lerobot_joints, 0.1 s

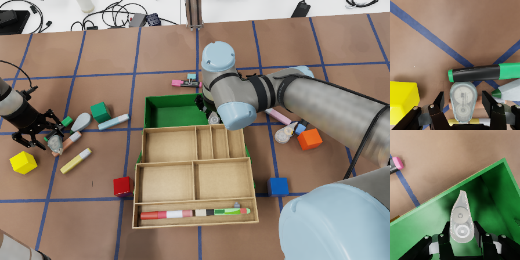R joints 107 -59 97 -130 -90 44, 570 -62 30, 0 0 -100, -46 -89 0, 42. L joints -60 -117 -103 -69 86 -10, 506 493 23, -25 -22 -94, 65 -76 0, 66. Camera 183 -30 793, 41 4 -91, -1 -100 -5
{"right_j1.pos": 106.7, "right_j2.pos": -58.6, "right_j3.pos": 96.8, "right_j4.pos": -129.7, "right_j5.pos": -90.5, "right_j6.pos": 44.2, "right_grip.pos": 48, "left_j1.pos": -60.2, "left_j2.pos": -116.8, "left_j3.pos": -103.2, "left_j4.pos": -68.8, "left_j5.pos": 86.4, "left_j6.pos": -10.0, "left_grip.pos": 74}

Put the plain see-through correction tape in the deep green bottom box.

{"right_j1.pos": 106.6, "right_j2.pos": -58.2, "right_j3.pos": 97.4, "right_j4.pos": -130.6, "right_j5.pos": -90.5, "right_j6.pos": 44.1, "right_grip.pos": 65, "left_j1.pos": -60.2, "left_j2.pos": -116.9, "left_j3.pos": -103.3, "left_j4.pos": -68.6, "left_j5.pos": 86.4, "left_j6.pos": -10.0, "left_grip.pos": 29}
